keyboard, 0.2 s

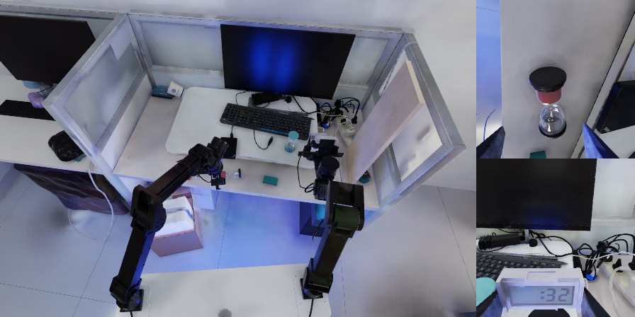R 326 795 643, 5 -2 100, 100 -1 -5, 62. L -78 898 550, 13 93 33, -9 -32 94, 65. Camera 989, 0 82 57, 100 0 0

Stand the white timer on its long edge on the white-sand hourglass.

R> d1 f6 s2 x14 L> x1
